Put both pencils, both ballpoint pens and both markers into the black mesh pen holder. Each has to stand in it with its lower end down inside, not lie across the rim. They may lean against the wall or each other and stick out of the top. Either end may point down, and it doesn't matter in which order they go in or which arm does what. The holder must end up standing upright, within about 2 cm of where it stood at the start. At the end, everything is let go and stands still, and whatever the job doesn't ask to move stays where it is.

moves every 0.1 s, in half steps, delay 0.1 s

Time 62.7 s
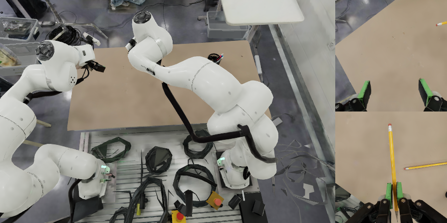C566 R479714410505599509550490586006e556640313 L410703406514586549587513452080e382634258

R494502495
hold
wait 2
R526498517500500498494e508496505
R600496561497500492494e520494522
R699490611492500481494e537490544
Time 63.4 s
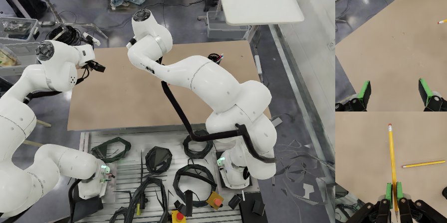C566 R484713413507599509549489587006e556640315 L410703406514586549587513452080e382634258

R782484628485502476494e554488558
R820478604479502475494e562488557
R825478562474502477494e565488548
R797478525474504481494e562490537
R736480496477504487494e552492524
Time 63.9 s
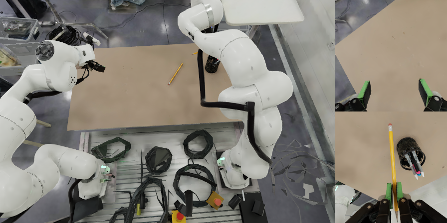C566 R561709438527596491550494586006e569637327 L410703406514586549587513452080e382634258

R638488487485502494494e531496511
R543494493494500497494e509500505
hold
R494500501
R504500500
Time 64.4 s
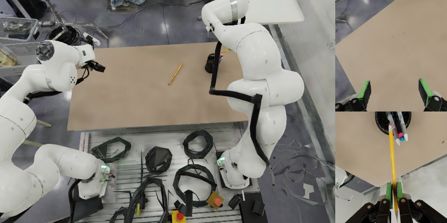C566 R586707436531593482551500586006e576636329 L410703406514586549587513452080e382634258

R504498500
hold
hold
hold
hold
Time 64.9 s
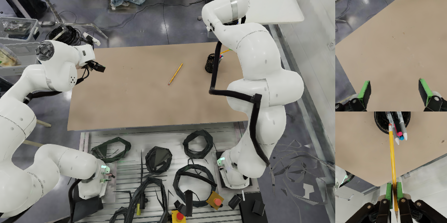C566 R586707437531593482551500586006e575637330 L410703406514586549587513452080e382634258

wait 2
R489510507497490492494
R478518514492478481494
R470532519491474475494
R472536519492476477494
R480536518494478483494
R480538518494480483494
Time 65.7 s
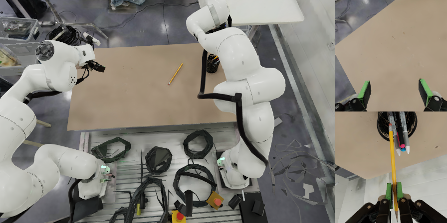C566 R580714440551585484531499595006e564642334 L410703406514586549587513452080e382634258

R478546516496482483494
R476546515496482485494
R481546510497488492494
R487546507498494496494
R491540505
